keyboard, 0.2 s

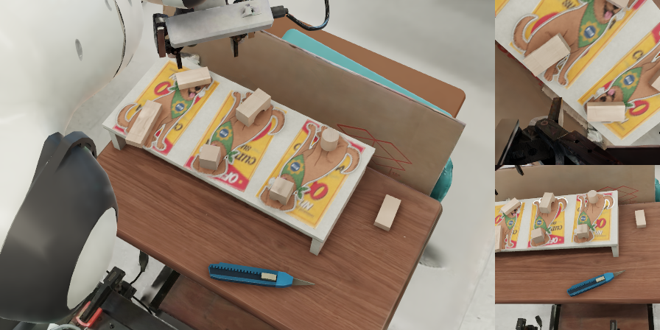R -63 727 626, 1 100 1, -96 1 -27, 85. Camera 962, 0 86 51, 100 0 0

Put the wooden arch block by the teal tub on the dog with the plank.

> f1 w2
